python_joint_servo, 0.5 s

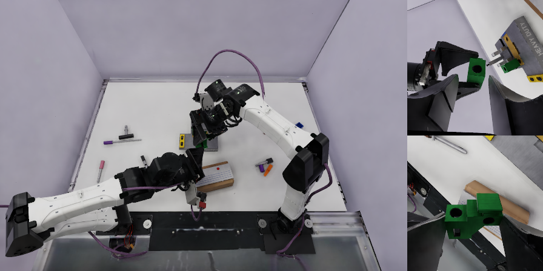R joints 38 107 104 -63 -23 11, 270 7 195, 4 54 -84, 52 -73 -45, 67. L joints -66 57 39 -10 -8 96, 196 23 208, 50 -72 -48, -12 49 -86, 44. Camera -109 13 853, 51 -1 -86, -1 -100 1
right.servo_j([0.668, 1.871, 1.817, -1.099, -0.410, 0.194])
right.gripper.move(0.067)
left.servo_j([-1.146, 0.997, 0.681, -0.178, -0.142, 1.676])
left.gripper.move(0.044)

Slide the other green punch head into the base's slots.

right.servo_j([0.668, 1.877, 1.820, -1.080, -0.421, 0.201])
right.gripper.move(0.026)
left.servo_j([-1.141, 0.997, 0.656, -0.144, -0.157, 1.678])
